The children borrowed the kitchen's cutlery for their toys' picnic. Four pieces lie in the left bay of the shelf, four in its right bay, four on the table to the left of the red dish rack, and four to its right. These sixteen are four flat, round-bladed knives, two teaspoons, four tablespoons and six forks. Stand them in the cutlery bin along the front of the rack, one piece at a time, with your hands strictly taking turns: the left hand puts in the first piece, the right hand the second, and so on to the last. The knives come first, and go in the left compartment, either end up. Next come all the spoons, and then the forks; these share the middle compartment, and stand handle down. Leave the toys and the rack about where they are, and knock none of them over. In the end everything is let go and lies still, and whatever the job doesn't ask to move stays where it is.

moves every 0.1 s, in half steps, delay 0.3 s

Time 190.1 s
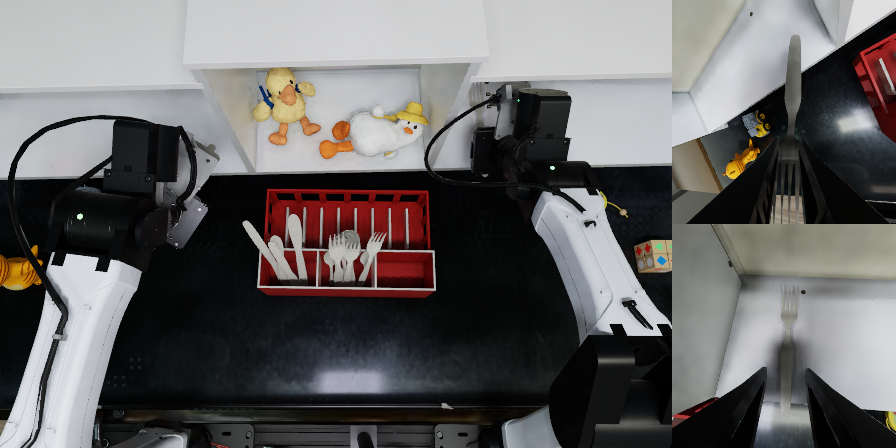C575 R558680339497578563600500506037 L440655302477588542570544444019

L628424452498614535500
L632434450498618538500
L627462449494622547500
L624488454493622556500
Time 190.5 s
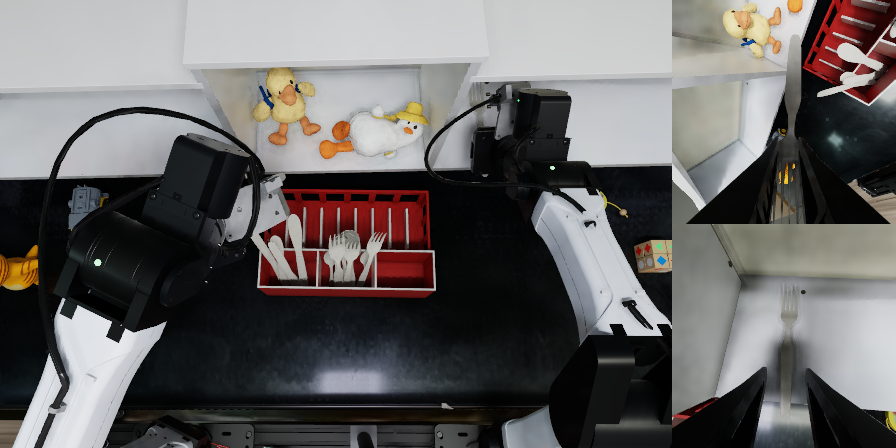C575 R558680339497578563600500506037 L462637294491585552519553417019

L615526463490616571500
L609546473493612580500
L594578494496600594500
L581602512501588605500
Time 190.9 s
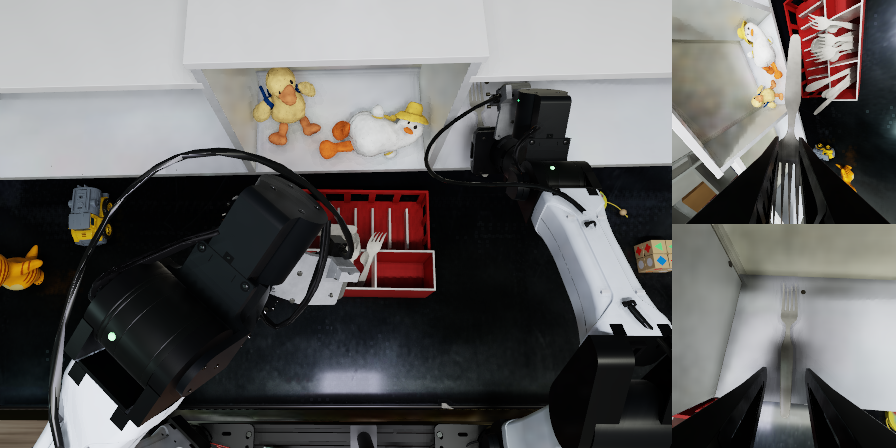C575 R558680339497578563600500506037 L483628284508583555456553427019

L557620530502564603500
L535628541503542594500
L512620535501524569500
L500610522499514550500
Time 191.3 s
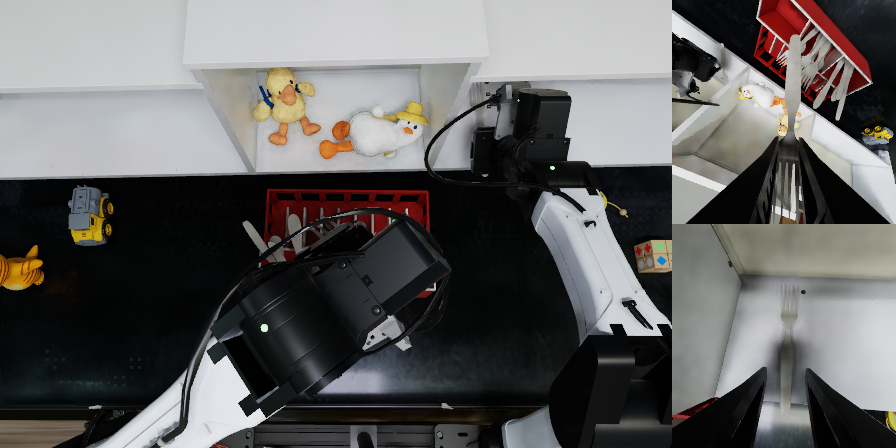C575 R558680339497578563600500506037 L500639283497584554411523460019

L491600506496508534500
L492598497495506525500
L488600492494504520500
L488596489493504517500
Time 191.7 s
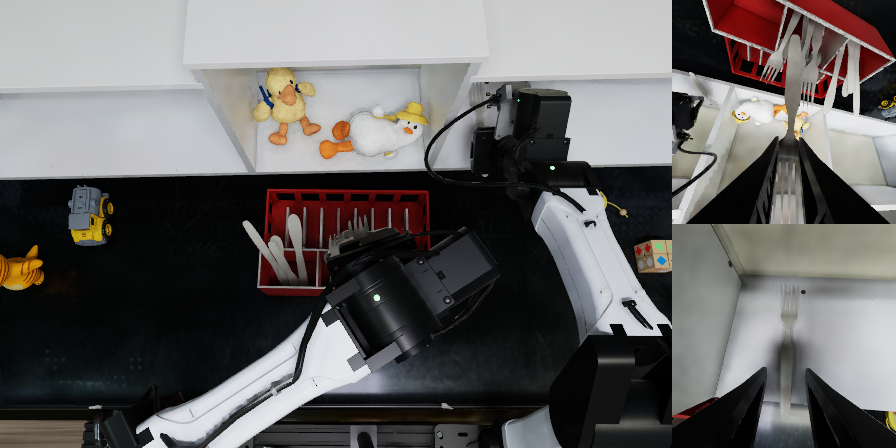C575 R558680339497578563600500506037 L504654288483580558405503469019

L485588487494502515500
L483580486495502514500
L482556488497502512500
L479534488495502511500
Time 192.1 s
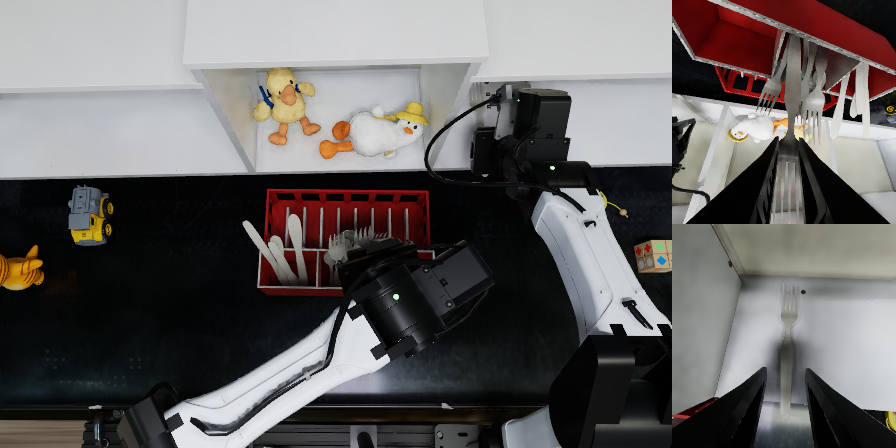C575 R558680339497578563600500506037 L505668288481580557405499470019

L481518492496500509500
L481516492496500509500
L481516492496500509500
L481516492496500509500
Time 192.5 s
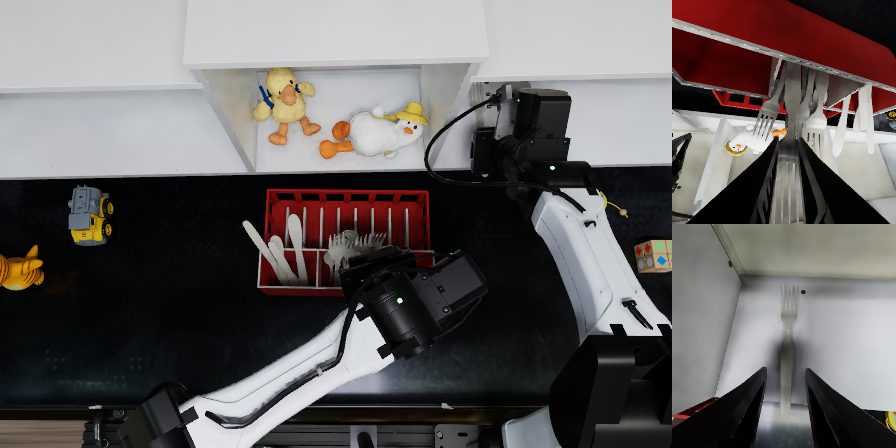C575 R558680339497578563600500506037 L505673287480580557405498470019

L486512493497500508500
L489508495498500506500
L492504497
L496502499
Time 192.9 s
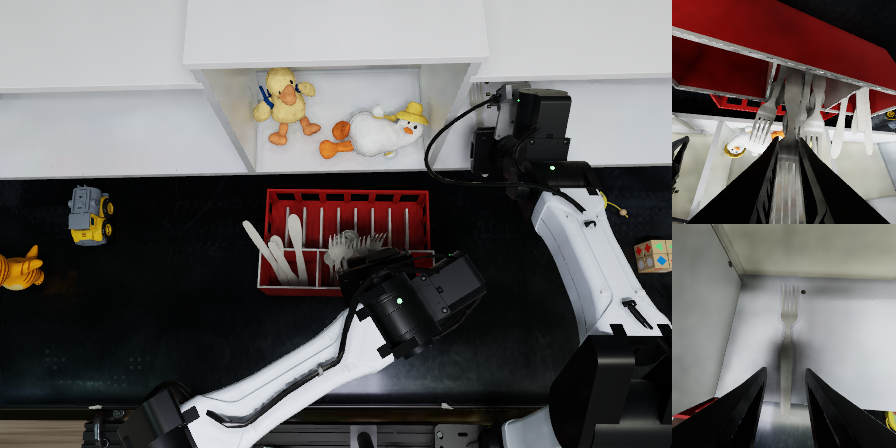C575 R558680339497578563600500506037 L504674287479580556405495470019

hold
hold
hold
R502520508 L498498499500502500522
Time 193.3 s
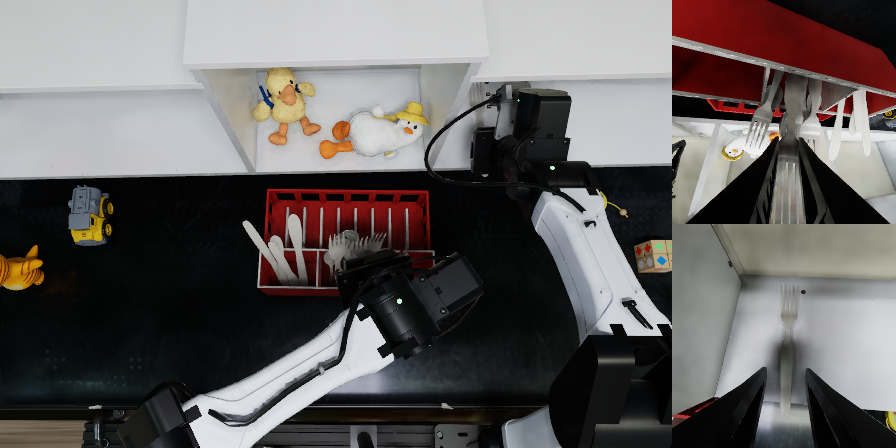C575 R558680339497578563600500506037 L504675287478580556405494470019

R501538516 L498498499500502500522
R501550520 L502478489500502500512
R501552513 L508460481
R501546506 L517436475501500496500
R502540501 L529418476505498486500
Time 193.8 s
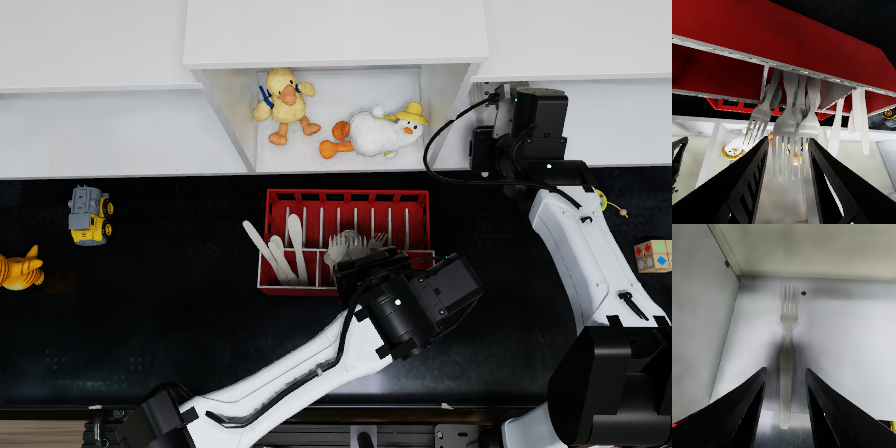C575 R558684342497577563600500506037 L503674286477579556405493470040

R502536494 L513414475507480458500
R501536488 L495416472504464435500
R500534486 L462438481503440417520
R501532484494502501500 L440468493499424410520
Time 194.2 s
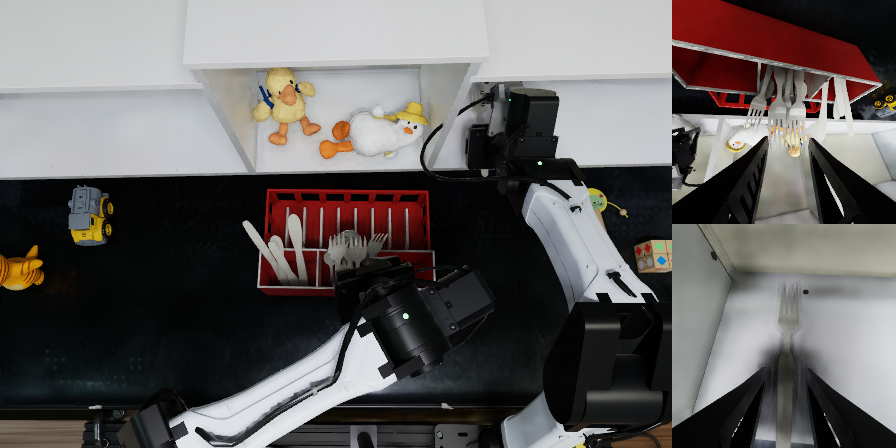C575 R558687344497576564600500506037 L503664281477580556405493471040

R500532483494502501500 L424508508496410410509
R500530483493502500500 L424528511492408412500
R500530483493502500495 L426532510493406411500
R501528484493500500495 L426528510497406408500
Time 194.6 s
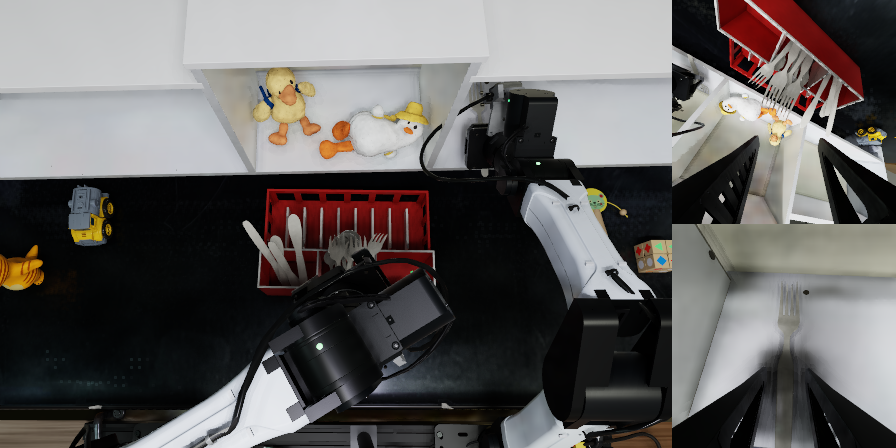C575 R558688345497576565600500506037 L492653279495582557425535443059

R499522487494500501491 L427524508500408408500
R500518490494500501491 L427524508501410406500
R501518488494500501491 L428528506504410406500
R501518488496500499491 L430530503505412404500
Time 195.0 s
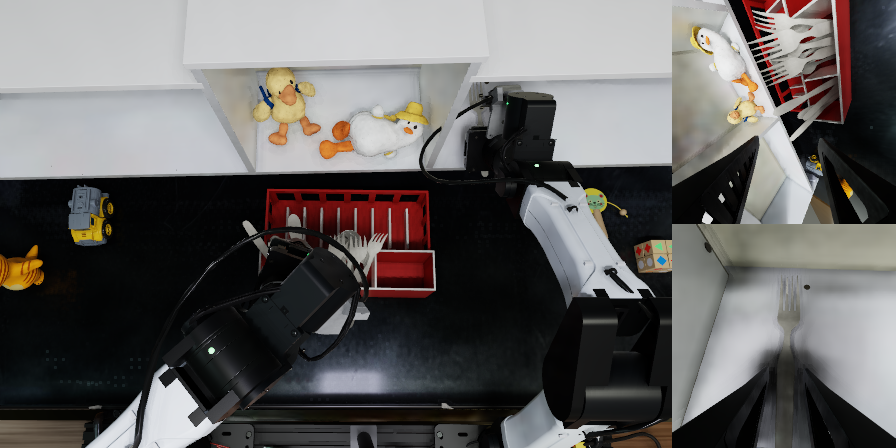C575 R558689344496576565600500505030 L477656282503580561481560422059

R502518489496500499491 L431532499508416404500
R503516488494500498491 L429530497512418401500
R503500485494502498493 L428530492517422400500
R503484485494502498495 L428532492520424400500
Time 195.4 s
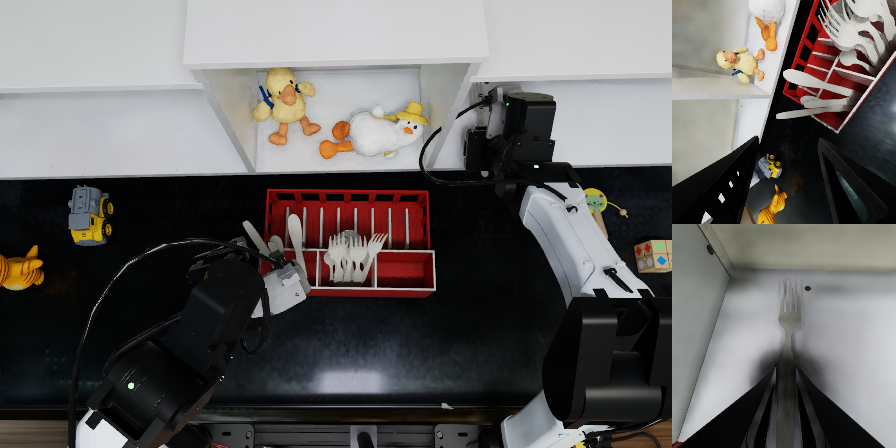C575 R558689344496576565600501506016 L461659283507570571546561436059

R504464481494502498495 L435530489521432405500
R503448478497500498506 L441530491522438411500
R503438485 L456524494519454426500
R502430494508500498500 L465520498516464438500
